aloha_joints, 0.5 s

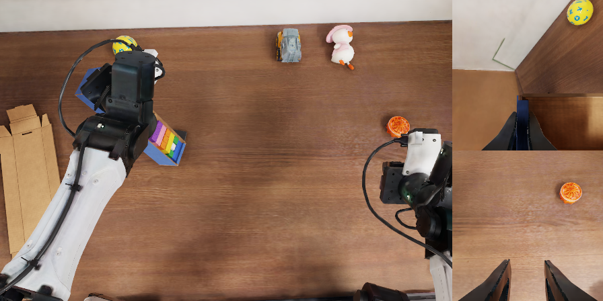R joints -16 52 46 -44 -9 -9, 261 -299 196, 65 -2 -76, -5 -100 -2, 29. L joints -17 86 72 -24 -44 47, 426 247 280, 74 51 -45, -22 -45 -86, 8. Camera 33 30 896, 37 -1 -93, -3 -100 0
[-0.296, 1.502, 1.262, -0.423, -0.768, 0.824, 0.08, -0.272, 0.910, 0.808, -0.767, -0.151, -0.166, 0.29]

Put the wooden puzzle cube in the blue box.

[-0.631, 1.446, 1.371, -0.658, -0.935, 0.547, 0.00, -0.324, 0.837, 0.761, -0.790, -0.102, -0.138, 0.30]
